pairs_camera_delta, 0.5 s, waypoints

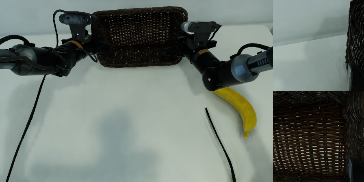R 147 -183 590, -26 -67 69, 97 -20 17, 15. L -130 -178 591, 28 -50 82, 96 15 -24, 16. Camera 512, -4 -50 -86

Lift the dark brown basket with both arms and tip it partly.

R: position x=+2 y=+1 z=+2 rotation rx=-0.1 ry=+0.0 rz=-0.1 grip=+15 | L: position x=+0 y=+1 z=+2 grip=+15
